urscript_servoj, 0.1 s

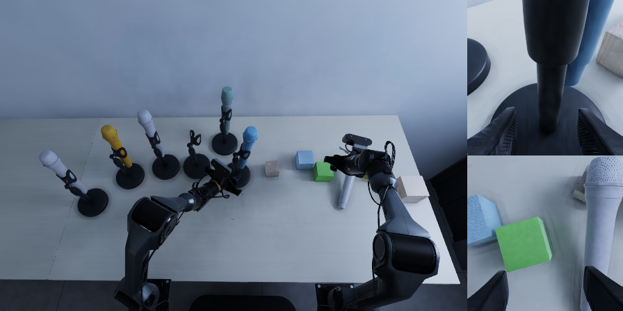R joints -5 102 -74 4 46 6, 413 -344 148, 37 0 -93, -25 -96 -11, 61. L joints -27 124 -54 18 -36 -10, 433 40 53, 69 -53 -50, -62 -79 -1, 48. Camera 4 1 967, 48 4 -87, 2 -100 -3
servoj([-0.0909, 1.7721, -1.2874, 0.0738, 0.7997, 0.0980]) # right
rq_move(98) # right
servoj([-0.4794, 2.1723, -0.9472, 0.3076, -0.6256, -0.1661]) # left
rq_move(132) # left

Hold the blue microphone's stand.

servoj([-0.0148, 1.6842, -1.1637, 0.0996, 0.6521, 0.0998]) # right
rq_move(97) # right
servoj([-0.4846, 2.2175, -1.0138, 0.3250, -0.5802, -0.1964]) # left
